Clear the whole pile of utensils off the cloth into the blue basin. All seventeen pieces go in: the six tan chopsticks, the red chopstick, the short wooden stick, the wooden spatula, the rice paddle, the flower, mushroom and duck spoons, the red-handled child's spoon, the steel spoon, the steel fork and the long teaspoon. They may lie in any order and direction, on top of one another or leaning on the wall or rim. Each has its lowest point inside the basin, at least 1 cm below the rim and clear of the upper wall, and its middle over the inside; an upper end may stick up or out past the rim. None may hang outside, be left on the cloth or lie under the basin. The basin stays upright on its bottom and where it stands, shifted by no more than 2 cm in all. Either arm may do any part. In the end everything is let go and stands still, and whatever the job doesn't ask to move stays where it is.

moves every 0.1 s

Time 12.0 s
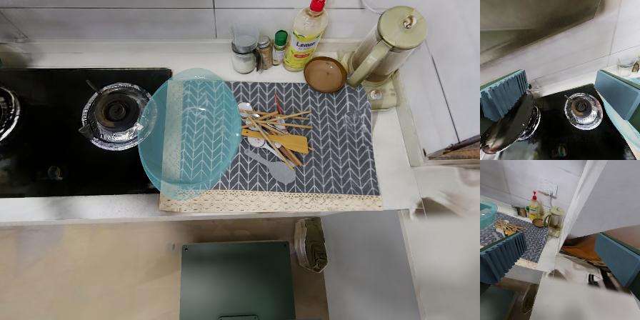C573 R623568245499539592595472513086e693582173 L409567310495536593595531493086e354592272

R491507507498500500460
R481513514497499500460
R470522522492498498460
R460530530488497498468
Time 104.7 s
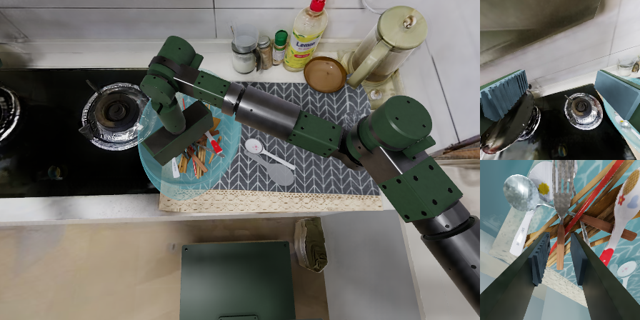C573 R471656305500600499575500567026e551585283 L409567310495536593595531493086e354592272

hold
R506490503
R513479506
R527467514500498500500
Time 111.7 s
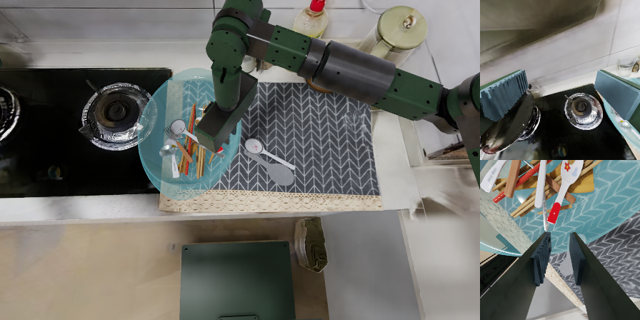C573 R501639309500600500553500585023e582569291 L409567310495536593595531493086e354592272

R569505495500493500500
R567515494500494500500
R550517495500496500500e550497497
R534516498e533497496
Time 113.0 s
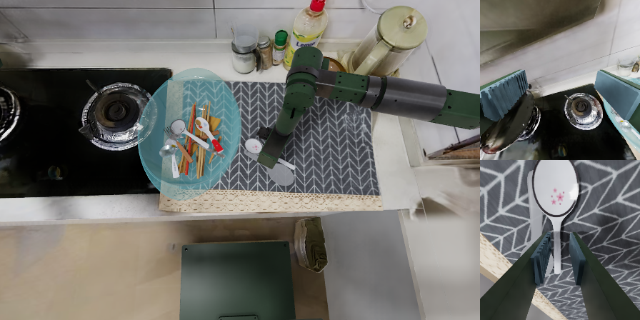C573 R529665307500600500548500588023e610579294 L409567310495536593595531493086e354592272

R500523498e497507501
R500510500500500500477e498500500
R501504500500500499477
R500501500500500500486
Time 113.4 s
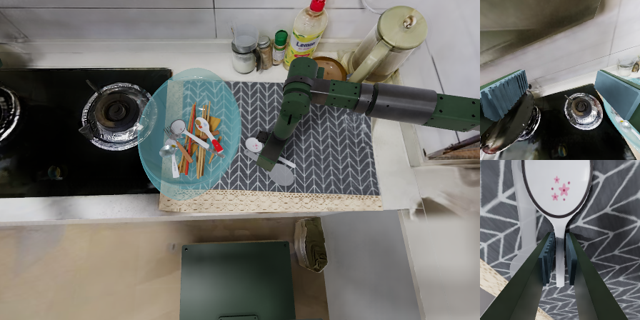C573 R529670308500600500548500588015e609580294 L409567310495536593595531493086e354592272

R499500500500500500486
R500500500500500500486
hold
R500491500
R500483500
R501470500
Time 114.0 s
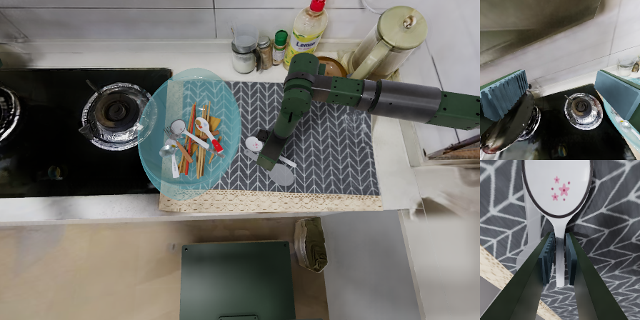C573 R529665307500600500548500588015e609577294 L409567310495536593595531493086e354592272

R502458500
R501450501
R500446501
R499458501
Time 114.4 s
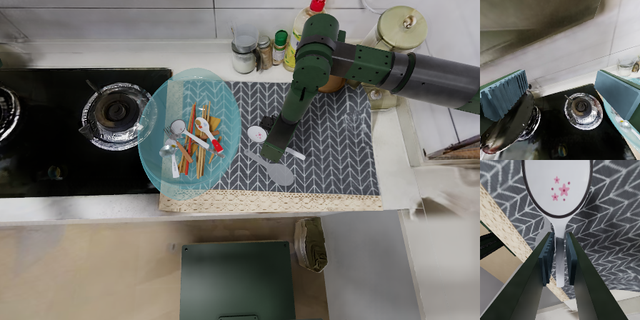C573 R529644307500600500548500588015e610567292 L409567310495536593595531493086e354592272

R500472501e499478494
R500486500e499486496
R500496500
hold
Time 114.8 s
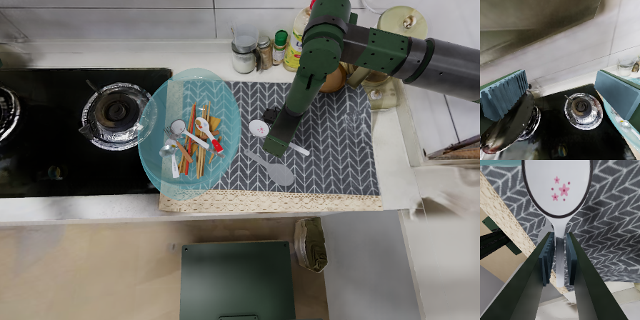C573 R529639307501600500548499588015e608562291 L409567310495536593595531493086e354592272

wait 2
R485500502
R471500503
R450501502
R435501503
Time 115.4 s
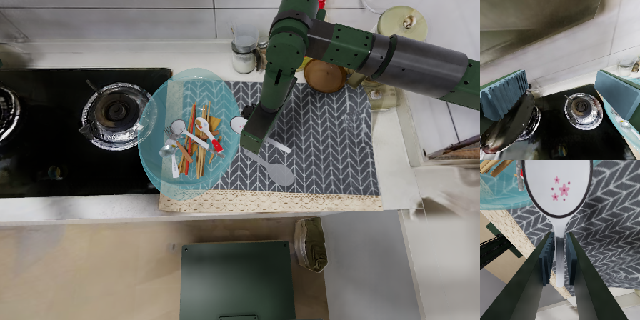C573 R514639309500600500549500587015e594563291 L409567310495536593595531493086e354592272

R430500503
R429500503
R429503502e423505482
R431505502e421508474
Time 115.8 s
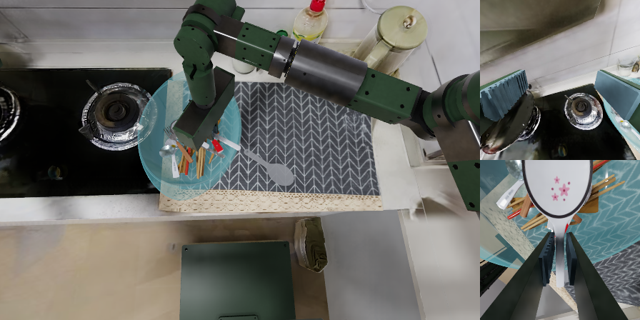C573 R483639311500600500549500587015e564566286 L409567310495536593595531493086e354592272

R451522500
R470541498
R486538498
R497529498
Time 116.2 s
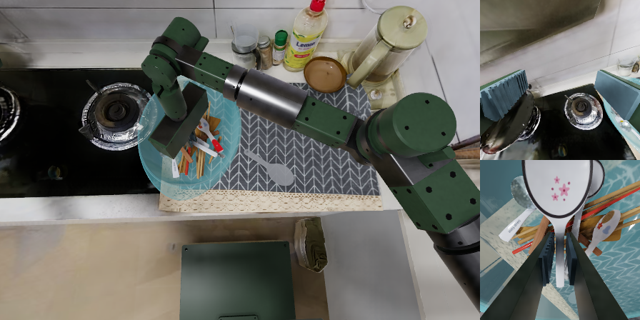C573 R472653310500600500548500588015e549575281 L409567310495536593595531493086e354592272

R500515499500500500516
R500505500500500500516
R500501500500500500508
hold
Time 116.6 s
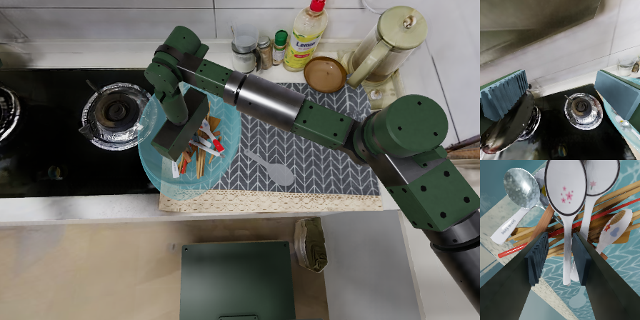C573 R472655310500600500548500588030e549576281 L409567310495536593595531493086e354592272

hold
hold
hold
hold
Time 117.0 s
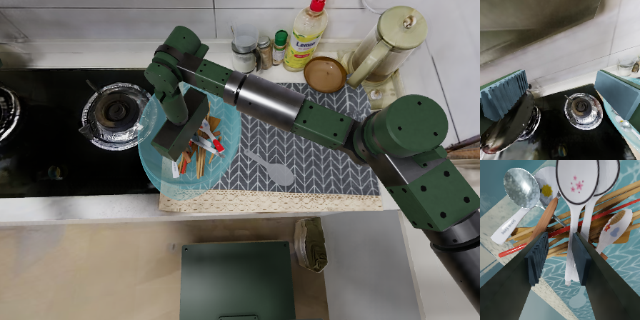C573 R472655310500600500548500588030e551576282 L409567310495536593595531493086e354592272

R508487499
R516475497
R533462496500502500500
R547454493
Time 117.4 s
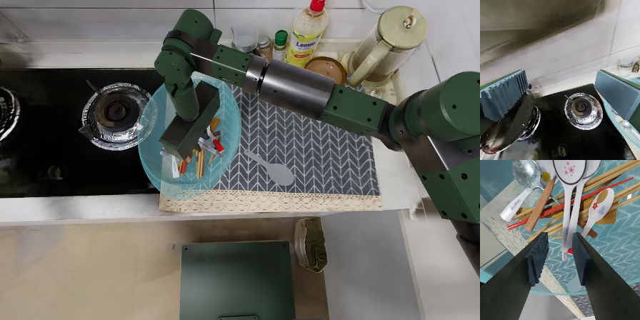C573 R482644307500600500549500587030e562568285 L409567310495536593595531493086e354592272

R560467492500503500500
R569484490500504500500
R570504490500504500500
R568518490500503500500
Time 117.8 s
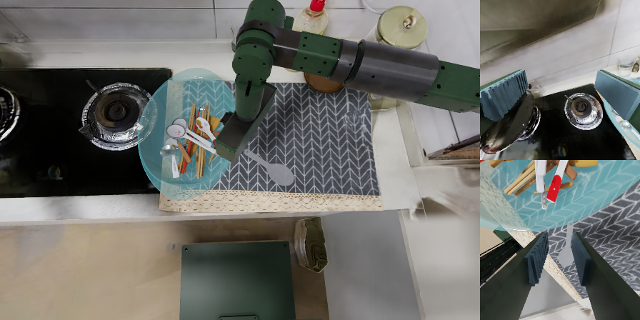C573 R510639303501600500553500585030e590561290 L409567310495536593595531493086e354592272

R550521493
R534520496
R516511498e516499499
R504503499e504495498
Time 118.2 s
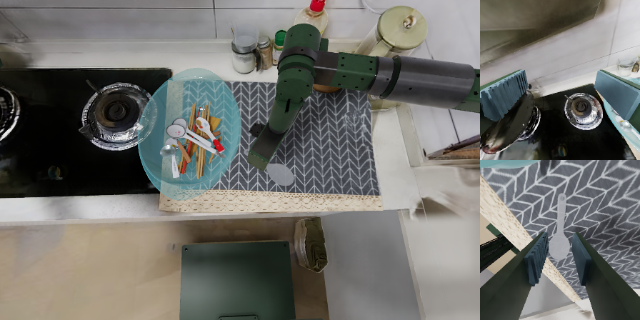C573 R523646301501600499554500584030e603562291 L409567310495536593595531493086e354592272

hold
hold
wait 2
R499515500501501500500
R499530500500502500500
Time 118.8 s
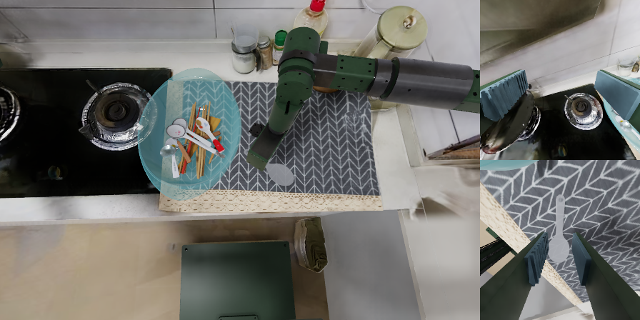C573 R523650302500600500555500583030e603564292 L409567310495536593595531493086e354592272

R499544500500502500500
R499554500500503500500
R500540499
R500523498
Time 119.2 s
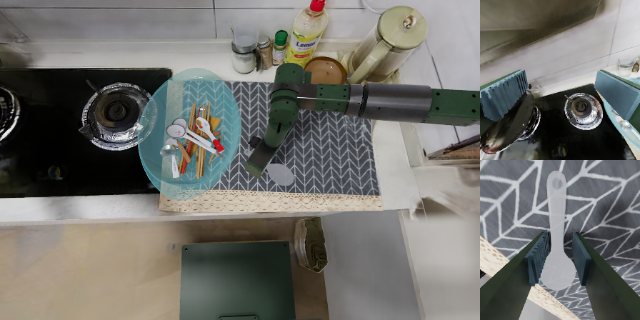C573 R523668302501600500558500582030e602573294 L409567310495536593595531493086e354592272

R499510500500500500470
R500504500500500500470
R500501500500500500483
R500501500500500500483
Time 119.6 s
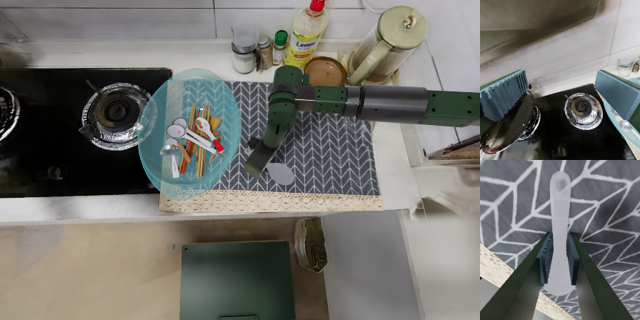C573 R523669302500600500558500582017e602574294 L409567310495536593595531493086e354592272

R500501500500500500483
Re499495499
R501492500
R501483500e504493498
R504470500
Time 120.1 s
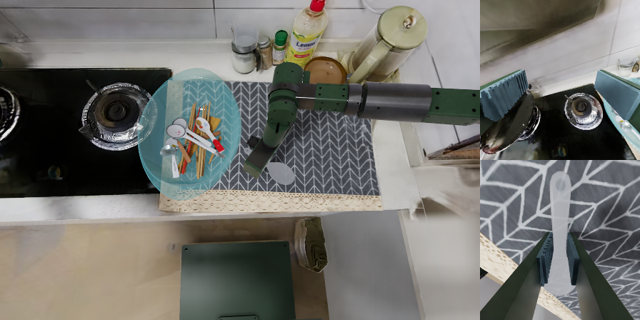C573 R522667302501600500557500582017e601572294 L409567310495536593595531493086e354592272

R505459499
R503451500
R501446500
R500458501
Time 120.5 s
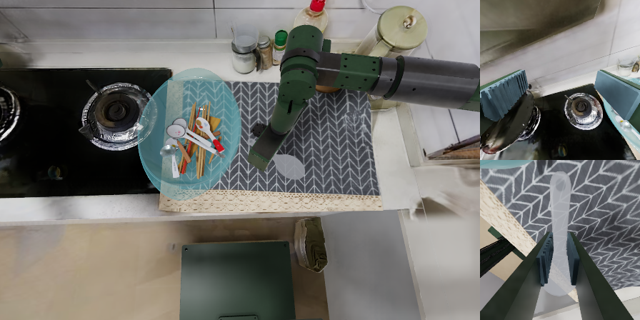C573 R523644301500600500557500582017e604560291 L409567310495536593595531493086e354592272

R500472501
R500487500e500488496
R500497500e500493497
hold
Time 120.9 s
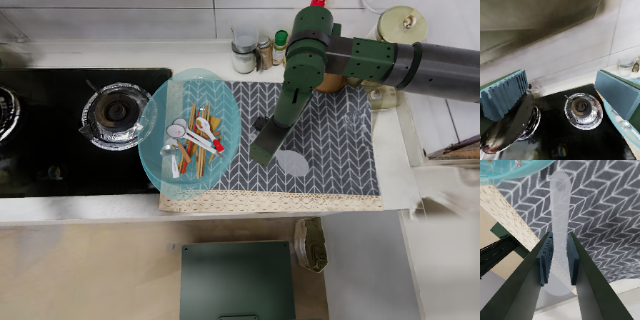C573 R524639301501600500557500582017e604556289 L409567310495536593595531493086e354592272

hold
hold
R489500505500506500490
R478500509500513500490
R467500511500523500490
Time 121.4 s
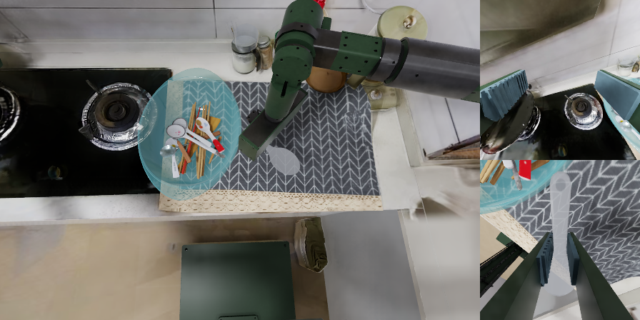C573 R518638305500600500570500571017e598556289 L409567310495536593595531493086e354592272

R461500514500532500490
R462501513500533500490
R464501512500534500490
R465500512500534500490
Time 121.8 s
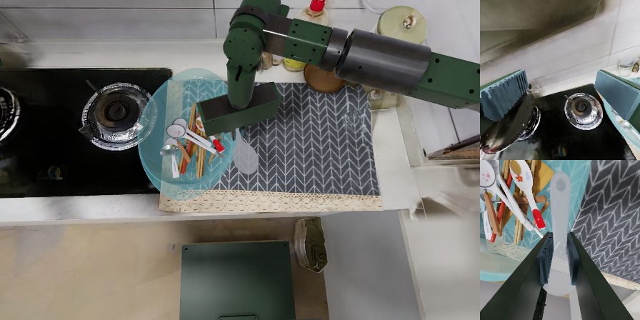C573 R501638311500600501597500525017e580557288 L409567310495536593595531493086e354592272

R465500512500533500490
R462504513500533500490
R460508513500532500490
R471525509500521500490
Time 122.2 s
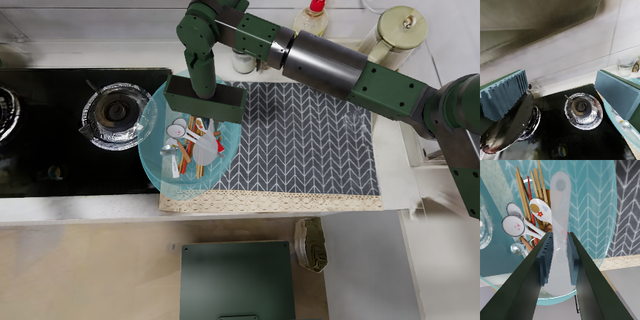C573 R486641316499600501597501478017e563562284 L409567310495536593595531493086e354592272

R481540504499511500490
R491535501499505500490
R499525500
R500513499500500500516
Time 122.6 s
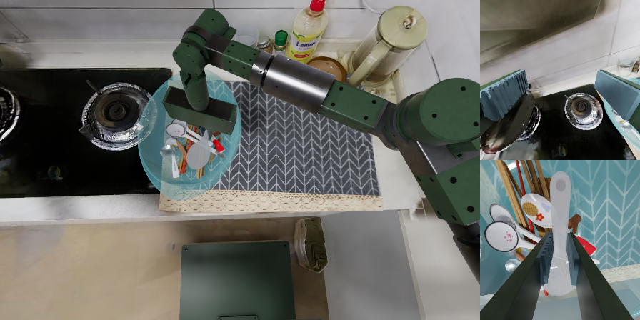C573 R483654317500600500595500470020e558570284 L409567310495536593595531493086e354592272

R500504500500500500516
R500501500500500500508
hold
hold
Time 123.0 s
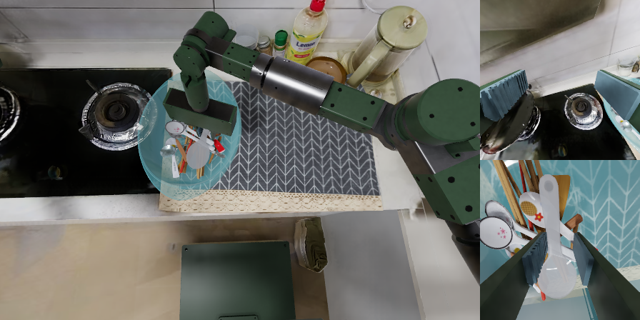C573 R483654317500600500596500470032e558570284 L409567310495536593595531493086e354592272

hold
R500488500
R500476500
R502459499
R505445499
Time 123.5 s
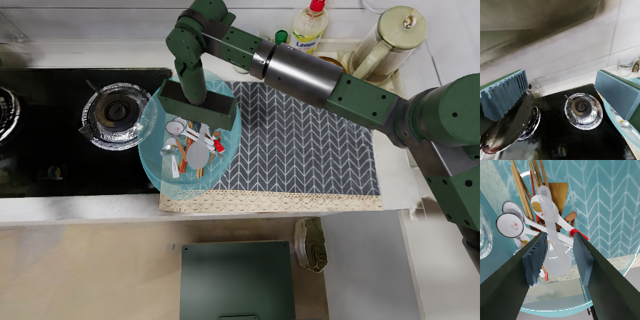C573 R483642316500600500596500471032e560564283 L409567310495536593595531493086e354592272

R521448494
R536456487
R548470484
R556483482
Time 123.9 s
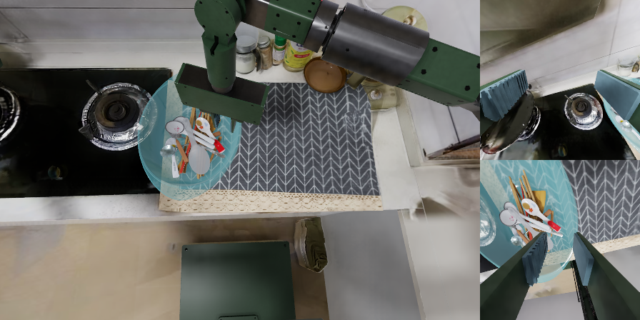C573 R499626310500600500596500471032e577550284 L409567310495536593595531493086e354592272

R558487481
R557488482
R543491486
R530493491
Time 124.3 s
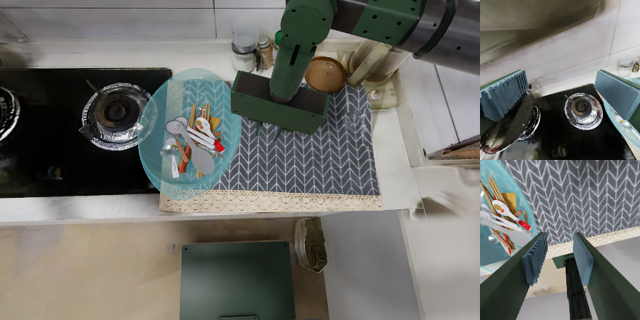C573 R521622303500600500596500471032e599543284 L409567310495536593595531493086e354592272

R515497496
R503499499
hold
hold
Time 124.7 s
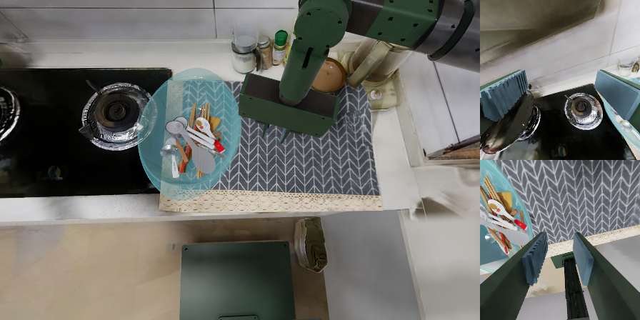C573 R523622302500600500596500471032e602542283 L409567310495536593595531493086e354592272

hold
hold
hold
hold
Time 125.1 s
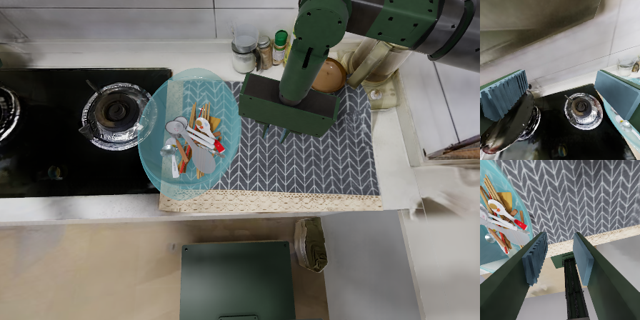C573 R523622302500600500596500471032e602542283 L409567310495536593595531493086e354592272

hold
hold
hold
hold
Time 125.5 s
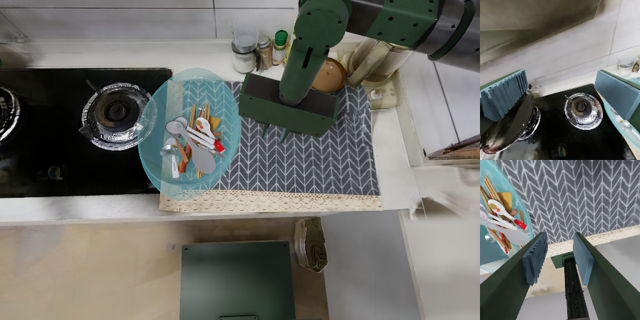C573 R523622302500600500596500471032e602542283 L409567310495536593595531493086e354592272

hold
hold
hold
hold
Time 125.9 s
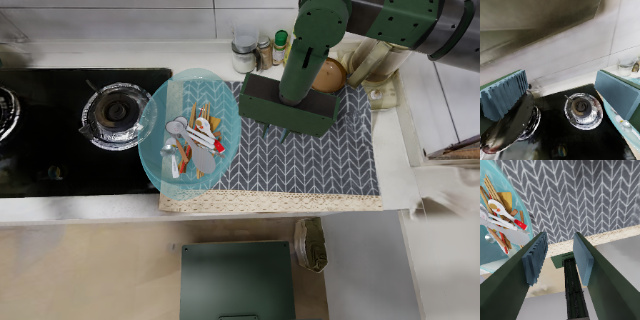C573 R523622302500600500596500471032e602542283 L409567310495536593595531493086e354592272

done
